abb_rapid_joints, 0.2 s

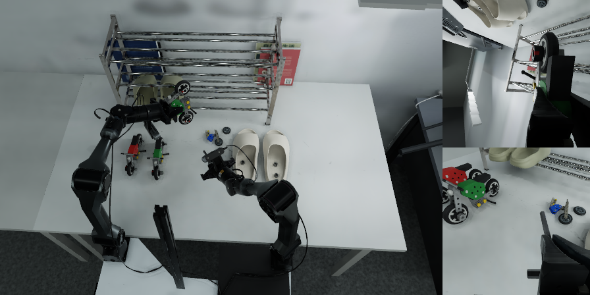R joints 43 98 -40 22 -23 -16, 328 -26 91, 70 44 -56, 55 -83 4, 8. L joints -4 98 -83 -73 53 -104, 436 95 289, 47 -81 -35, 80 56 -22, 23. Camera -349 -123 1351, 51 4 -86, 6 -100 -1
T_ROB_R: MoveAbsJ [43.3,97.9,-39.6,21.8,-23.3,-16.0], vmax, fine, tool0;
T_ROB_R: g_MoveTo 8.2;
T_ROB_L: MoveAbsJ [-3.8,98.2,-82.5,-73.2,53.4,-104.4], vmax, fine, tool0;
T_ROB_L: g_MoveTo 22.8;

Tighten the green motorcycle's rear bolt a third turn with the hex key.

T_ROB_R: MoveAbsJ [38.5,92.3,-43.6,2.0,-7.9,-9.2], vmax, fine, tool0;
T_ROB_R: g_MoveTo 0.0;
T_ROB_L: g_MoveTo 0.0;
